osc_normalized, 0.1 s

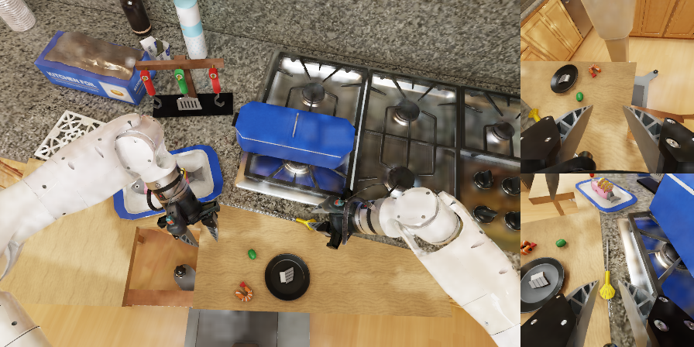R 396 -183 58, 18 59 -79, 96 -29 0, 33. L 328 83 75, -47 -35 -81, -24 93 -27, 49. Camera 174 -56 849, 40 2 -92, 5 -100 0

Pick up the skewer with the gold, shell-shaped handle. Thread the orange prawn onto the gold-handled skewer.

[0.000, 0.000, 0.000, 0.000, 0.000, 0.000, 0.26, -0.047, -0.057, 0.004, 0.023, -0.023, -0.109, -0.16]
